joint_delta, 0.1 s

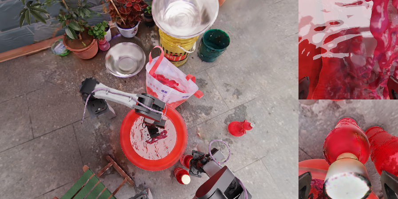R joints 11 146 66 -11 0 52, 333 -246 226, -1 1 -100, -66 -75 0, 79. L joints -44 182 82 20 15 -39, 214 38 56, -6 -31 -95, -11 -94 31, 90. Camera 137 -59 1167, 14 28 -95, 89 -46 0

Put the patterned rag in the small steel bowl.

R499504498505500502499 L495520521515504500500
